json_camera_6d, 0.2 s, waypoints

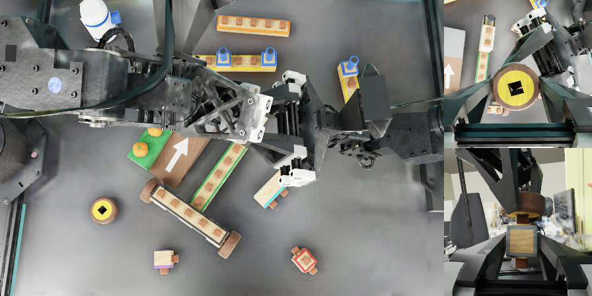R 24 -36 501, -94 -11 -32, -1 -94 35, 31. L 9 -49 463, 47 -3 88, 85 29 -45, 51. Camera 774, -4 -25 -97
{"right": {"position": [0.024, -0.036, 0.501], "rotation": [0.337, -0.333, -0.881, -0.009, -0.937, 0.350], "gripper": 0.031}, "left": {"position": [0.009, -0.049, 0.463], "rotation": [0.247, -0.956, -0.162, 0.846, 0.294, -0.446], "gripper": 0.051}}

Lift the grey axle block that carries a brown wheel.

{"right": {"position": [0.024, -0.036, 0.501], "rotation": [0.337, -0.333, -0.881, -0.009, -0.936, 0.351], "gripper": 0.000}, "left": {"position": [0.009, -0.049, 0.464], "rotation": [0.250, -0.955, -0.159, 0.849, 0.295, -0.438], "gripper": 0.010}}
